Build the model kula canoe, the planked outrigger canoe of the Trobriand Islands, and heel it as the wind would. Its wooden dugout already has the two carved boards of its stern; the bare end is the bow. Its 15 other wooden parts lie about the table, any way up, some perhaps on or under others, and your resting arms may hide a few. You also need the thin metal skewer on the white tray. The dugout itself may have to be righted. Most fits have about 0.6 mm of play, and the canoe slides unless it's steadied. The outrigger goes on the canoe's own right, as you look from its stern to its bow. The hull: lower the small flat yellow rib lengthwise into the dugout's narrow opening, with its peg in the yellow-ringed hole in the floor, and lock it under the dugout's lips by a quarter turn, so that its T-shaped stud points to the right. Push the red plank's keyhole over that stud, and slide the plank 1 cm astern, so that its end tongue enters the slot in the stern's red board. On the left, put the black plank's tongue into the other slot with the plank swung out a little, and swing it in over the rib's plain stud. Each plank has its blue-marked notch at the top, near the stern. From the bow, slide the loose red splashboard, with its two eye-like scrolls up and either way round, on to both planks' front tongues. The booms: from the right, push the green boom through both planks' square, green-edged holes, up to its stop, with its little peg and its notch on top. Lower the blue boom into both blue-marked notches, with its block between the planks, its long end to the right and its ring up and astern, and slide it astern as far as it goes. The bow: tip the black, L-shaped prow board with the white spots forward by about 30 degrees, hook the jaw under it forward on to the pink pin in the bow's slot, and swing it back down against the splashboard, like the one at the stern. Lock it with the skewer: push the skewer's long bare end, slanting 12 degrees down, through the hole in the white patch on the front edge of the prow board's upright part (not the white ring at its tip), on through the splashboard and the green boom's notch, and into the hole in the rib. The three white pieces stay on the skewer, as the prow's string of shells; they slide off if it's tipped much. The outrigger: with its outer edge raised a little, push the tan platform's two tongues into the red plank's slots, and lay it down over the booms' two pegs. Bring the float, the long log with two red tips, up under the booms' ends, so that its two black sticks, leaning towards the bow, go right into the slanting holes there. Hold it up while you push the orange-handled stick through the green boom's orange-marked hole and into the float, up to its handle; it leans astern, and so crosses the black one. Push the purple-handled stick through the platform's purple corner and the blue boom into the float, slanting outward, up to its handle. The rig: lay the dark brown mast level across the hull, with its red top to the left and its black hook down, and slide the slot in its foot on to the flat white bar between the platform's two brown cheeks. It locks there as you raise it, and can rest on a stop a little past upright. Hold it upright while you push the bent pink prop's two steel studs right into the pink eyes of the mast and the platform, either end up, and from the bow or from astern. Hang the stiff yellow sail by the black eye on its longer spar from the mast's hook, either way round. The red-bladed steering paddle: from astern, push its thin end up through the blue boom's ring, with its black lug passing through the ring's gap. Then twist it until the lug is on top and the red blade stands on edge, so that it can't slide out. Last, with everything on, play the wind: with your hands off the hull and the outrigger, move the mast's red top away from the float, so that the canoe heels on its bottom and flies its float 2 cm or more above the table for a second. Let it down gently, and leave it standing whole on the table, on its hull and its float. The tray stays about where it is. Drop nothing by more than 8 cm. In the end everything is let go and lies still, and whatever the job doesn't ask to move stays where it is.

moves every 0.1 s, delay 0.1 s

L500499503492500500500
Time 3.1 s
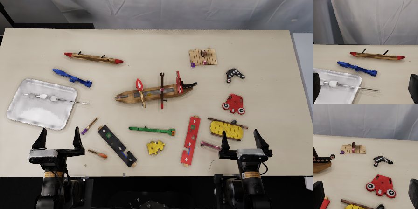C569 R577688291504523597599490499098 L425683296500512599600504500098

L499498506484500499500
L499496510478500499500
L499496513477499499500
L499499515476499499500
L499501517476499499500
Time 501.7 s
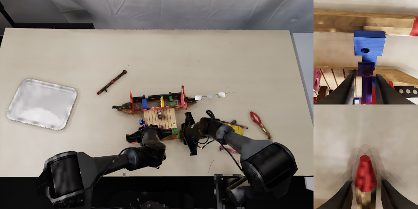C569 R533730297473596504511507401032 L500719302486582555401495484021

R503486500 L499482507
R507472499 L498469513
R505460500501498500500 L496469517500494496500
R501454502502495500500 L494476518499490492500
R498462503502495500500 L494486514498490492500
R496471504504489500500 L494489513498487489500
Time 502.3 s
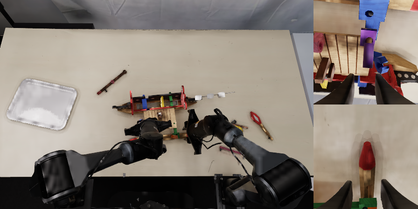C569 R535719297474596504514508401032 L499711307487584553402499478021

R494477505506483500500 L495490514498485486500
R492479507508479500500 L494486517499483483500
R491481508509477501500 L494482518500482481500
R491482507509477501500 L494471517504484480500
R490483506509477500500 L492462515508487480500
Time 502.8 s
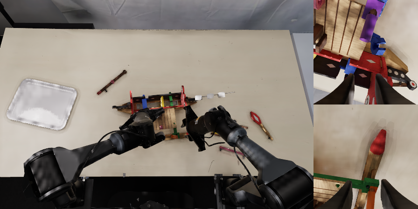C569 R534712298473596505536515408032 L495707313490587549411514457021

R492485505507483501500 L494467511508491485500
R492486505507484501495 L491467508510494487500
R492486504507484501495 L488465507512496489500
R491486505507484501500 L487462507513496489500
R490484505508482501500 L482461508513494488500
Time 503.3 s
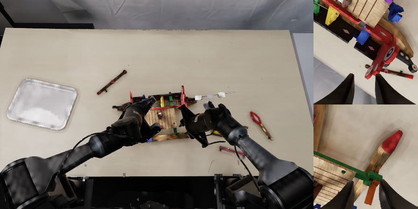C569 R532709299472596506556521420028 L491692317501581558421536450021

R489483505509480501500 L477462508512492487500
R491485504508483501500 L480470507509493489500
R490484504508482501500 L480488510502490489500
R489483504509480501500 L478502513496486489500
R488481504510477500500 L478516514491483489500
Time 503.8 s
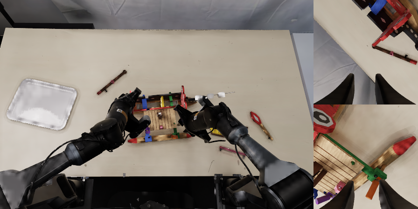C569 R531706301471595508572527437028 L483681321504574567433552446021

R488480504511476500500 L481524512487482489500
R488480503511475500500 L485530512486482490500
R489480503511475501500 L487531512485483490500
R489480503511475501500 L488527513487483489500
R489479503512476500500 L489525514488483488500
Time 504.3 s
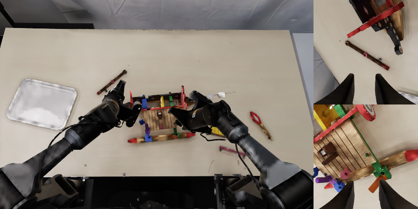C569 R528701301469595509588532466028 L473692325497585552457546422021

R488479503512476501495 L489524514488482487500
R488479502512476501495 L489523515489482487500
R489479502512476500500 L489521515490482487500
R489479501512476500500 L490520516490482487500
R489479501512476500500 L489519516491482487500
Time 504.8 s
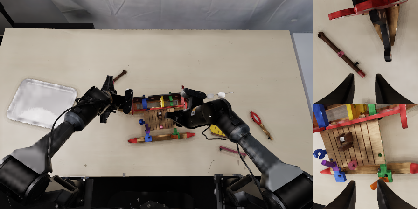C569 R526696302467594511594533499023 L466703330499594534487534407021

R489479501512476500500 L489518517492482486500
R490478501512476500500 L488517517493481486500
R490478501512476500500 L487517518494481486500
R490478500513476500500 L486516519495480486500
R490479500513476500500 L485515520495480486500
